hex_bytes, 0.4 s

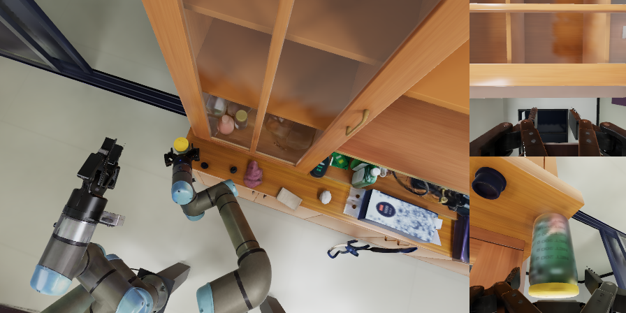R -225 1289 371, -14 64 76, -98 0 -19, 86. L -277 681 197, 33 0 94, 0 100 0, 45. Camera 1363, 0 97 25, 100 0 0

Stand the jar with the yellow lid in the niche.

8048018457DF8177FE7968008008008008008007C3
